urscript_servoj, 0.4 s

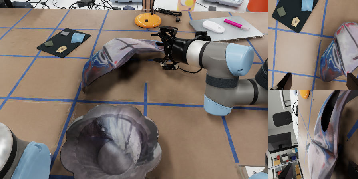R joints 97 -48 135 -243 -54 82, 505 -22 98, 66 67 -35, -33 -16 -93, 88. L joints -89 -92 -89 -91 91 -7, 503 259 327, -3 2 -100, 14 -99 -3, 88. Camera -68 11 481, 68 5 -73, 6 -100 -1
servoj([1.6898, -0.8368, 2.3614, -4.2430, -0.9388, 1.4378]) # right
rq_move(0) # right
servoj([-1.5526, -1.6108, -1.5492, -1.5914, 1.5880, -0.1304]) # left
rq_move(0) # left

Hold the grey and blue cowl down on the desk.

servoj([1.7212, -0.8159, 2.3448, -4.2612, -0.9858, 1.4630]) # right
rq_move(111) # right
